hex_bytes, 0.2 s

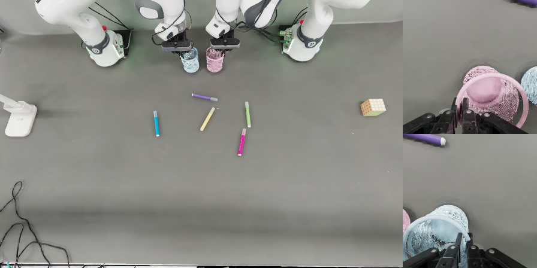R -130 841 714, -1 100 0, -100 -1 0, 7. L 72 838 718, 0 100 1, -100 0 0, 7. Camera 942, -4 94 34, 100 4 0

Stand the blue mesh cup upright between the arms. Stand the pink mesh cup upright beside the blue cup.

800800800800800800FFA800800800800800800FEF
